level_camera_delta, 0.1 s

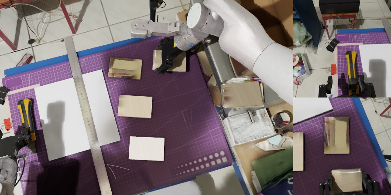R 39 908 411, -42 91 3, 6 0 100, 65. L -362 871 180, -21 64 74, 96 1 27, 58. Camera 961, 0 95 30, 100 0 0

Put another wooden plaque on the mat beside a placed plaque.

R490522511499501499488 L500500500500500500501
